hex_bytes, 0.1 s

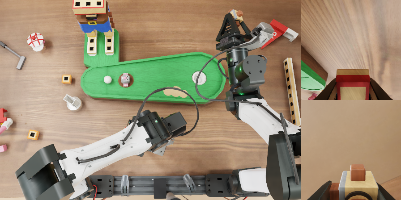R 231 637 427, -4 -12 99, 82 56 10, 43. L -70 803 125, -35 91 21, -32 10 -94, 31. Camera 907, -1 96 28, 100 1 0

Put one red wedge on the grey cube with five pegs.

7E17A67FE8677E77D9B287CB8037B87D3835721CF2
